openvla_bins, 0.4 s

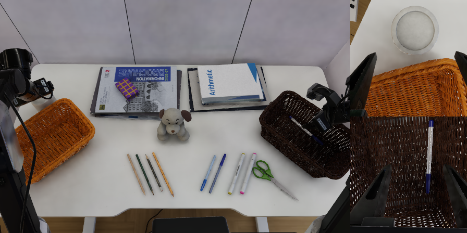R 441 12 865, -23 19 95, 78 -55 30, 64. L -451 -68 869, -27 5 96, 86 -43 26, 97. Camera 873, 2 -49 -87

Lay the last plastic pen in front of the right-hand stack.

132 151 161 123 139 121 186 128 128 128 128 128 128 255
